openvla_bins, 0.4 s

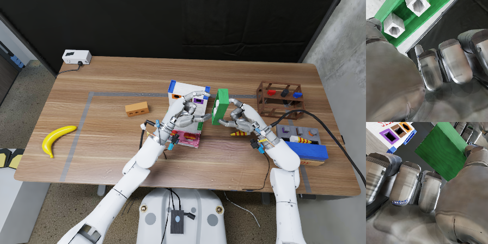R 137 -29 711, -98 5 17, -2 91 -40, 52, tips -68 -135 231, -66 -199 232, -28 -145 132, -7 -147 129, 13 -153 122. L 87 -51 670, 100 2 -1, 2 -92 40, 67, tips -75 130 220, -77 210 220, -33 152 123, -12 153 120, 8 159 113. Camera 848, 0 -46 -89

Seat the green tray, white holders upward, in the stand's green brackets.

128 128 128 128 128 128 101 128 128 128 128 128 128 128 128 128 128 128 128 128 128 128 128 128 128 128 128 128 184 128 128 128 128 128 128 128 128 128 128 128 128 128 128 128
